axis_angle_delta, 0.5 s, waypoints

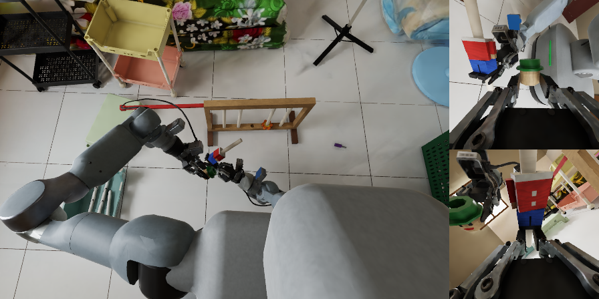R 297 201 216, 33 91 23, 77 -11 -63, 15. L 234 189 301, -38 -64 -67, -82 -10 57, 36. Camera 75 114 1201, 28 1 -96, 6 -100 0

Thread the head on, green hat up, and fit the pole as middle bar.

right position: 0.0 0.0 0.0; gripper: 0.0
left position: 8.1 -4.2 8.2; rotation: -0.76 0.30 0.58 16.7; gripper: 0.0
